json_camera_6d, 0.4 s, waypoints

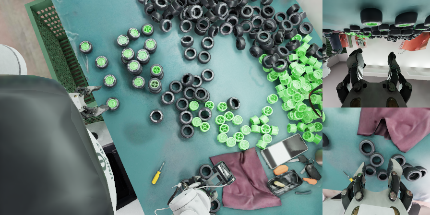R 144 268 939, 29 -1 96, 57 80 -16, 62. L -202 -33 952, 87 -24 44, -35 -92 19, 67. Camera 1029, 0 -20 -98
{"right": {"position": [0.144, 0.268, 0.939], "rotation": [0.768, -0.596, -0.236, 0.574, 0.803, -0.161], "gripper": 0.062}, "left": {"position": [-0.202, -0.033, 0.952], "rotation": [-0.360, 0.313, 0.879, -0.346, -0.920, 0.185], "gripper": 0.067}}

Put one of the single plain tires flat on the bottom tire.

{"right": {"position": [0.143, 0.275, 0.975], "rotation": [0.767, -0.597, -0.237, 0.574, 0.802, -0.162], "gripper": 0.062}, "left": {"position": [-0.201, -0.033, 0.952], "rotation": [-0.360, 0.313, 0.879, -0.347, -0.920, 0.185], "gripper": 0.067}}
